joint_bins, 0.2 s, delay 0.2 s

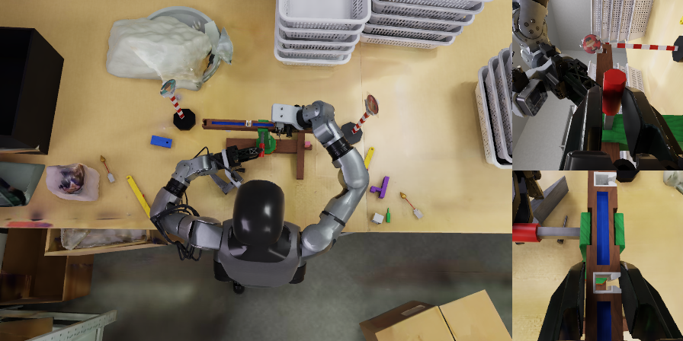R joints -105 -49 64 22 46 34 73, 331 -9 234, -3 66 -75, 100 4 0, 24. L joints -28 56 -16 -14 25 -45 -9, 254 26 226, 32 -95 5, 0 -6 -100, 15. Camera -48 9 1340, 21 2 -98, 10 -100 0

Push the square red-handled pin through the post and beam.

128 128 128 128 128 128 128 0 121 126 125 137 128 125 128 36
